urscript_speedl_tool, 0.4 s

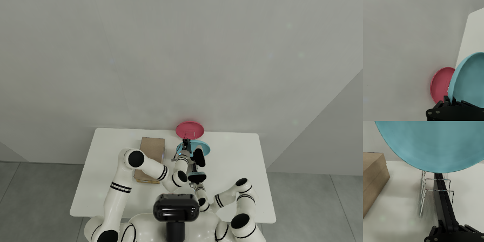R 107 1238 462, -6 66 75, 100 -1 9, 20. L 58 980 545, 19 51 84, 28 79 -55, 4. Camera 1300, 2 82 57, 100 -2 0

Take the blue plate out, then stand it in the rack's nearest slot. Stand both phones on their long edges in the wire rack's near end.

speedl(in_tool([0.055, -0.017, 0.080, -0.09, -0.01, 0.09]), a=5) # right
rq_move(255) # right
speedl(in_tool([0.000, 0.000, 0.000, 0.00, 0.00, 0.00]), a=5) # left
rq_move(255) # left
